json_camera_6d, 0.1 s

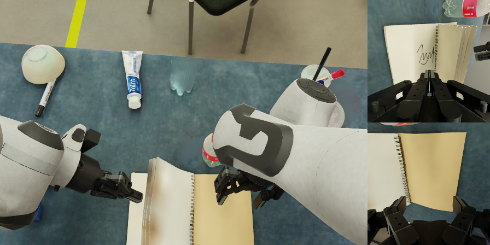R 117 167 919, -29 67 69, 96 16 25, 75. L -109 159 944, 77 43 47, 62 -32 -72, 1. Camera 1008, 0 -41 -91
{"right": {"position": [0.117, 0.167, 0.919], "rotation": [-0.062, -0.727, 0.683, 0.955, 0.156, 0.252], "gripper": 0.075}, "left": {"position": [-0.109, 0.159, 0.944], "rotation": [0.158, -0.843, 0.514, 0.619, -0.321, -0.717], "gripper": 0.001}}

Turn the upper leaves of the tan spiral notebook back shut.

{"right": {"position": [0.134, 0.192, 0.965], "rotation": [-0.085, -0.704, 0.705, 0.963, 0.122, 0.238], "gripper": 0.075}, "left": {"position": [-0.126, 0.170, 0.983], "rotation": [0.194, -0.842, 0.503, 0.549, -0.332, -0.767], "gripper": 0.000}}
